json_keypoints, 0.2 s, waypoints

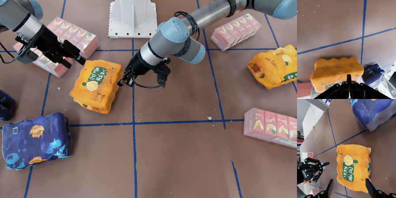R 417 -219 179, 18 56 -81, -26 -76 -59, 87. L 476 -59 136, 12 -60 -79, 96 -15 26, 1. Camera 852 -4 791, -42 7 -90, 6 100 5
{"right": {"points": [395.0, -286.3, 275.6, 430.8, -178.0, 210.4, 403.0, -259.7, 147.2]}, "left": {"points": [461.8, 13.1, 230.8, 486.0, -60.5, 138.7, 466.3, -57.5, 133.4]}}

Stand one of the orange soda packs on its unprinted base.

{"right": {"points": [392.2, -288.2, 241.1, 429.1, -180.4, 175.5, 400.8, -262.7, 112.4]}, "left": {"points": [462.5, 17.2, 196.4, 486.2, -56.4, 104.0, 467.1, -53.4, 98.9]}}
